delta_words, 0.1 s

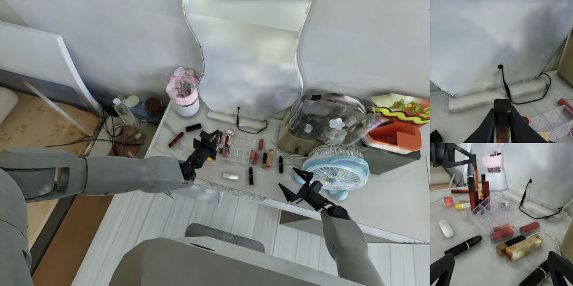R 298 836 216, -71 6 70, 70 0 71, 89. L 9 768 377, 52 18 83, 85 0 -53, 15. Base. Head 15 66. Camera 931, 0 92 40, 100 0 0

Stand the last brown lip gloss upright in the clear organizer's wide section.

R tipaway 0 open 1 L left 1 down 7 away 3 tipaway 0 close 6 B500500500
